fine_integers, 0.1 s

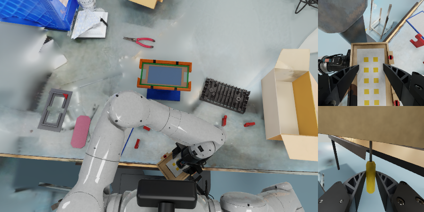R 117 -78 -80, 72 65 -22, 69 -72 13, 22. L 154 -69 76, -27 32 -91, 76 65 0, 70. Camera 99 18 1038, 31 2 -95, 5 -100 0
11704,-7836,-8034,-19949,-9228,-16839,2191,15376,-6867,7606,-11466,-24896,-2540,6957

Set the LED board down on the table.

11605,-8316,-9914,-19987,-9245,-16851,0,17359,-7026,9833,-11094,-26116,-2468,2917
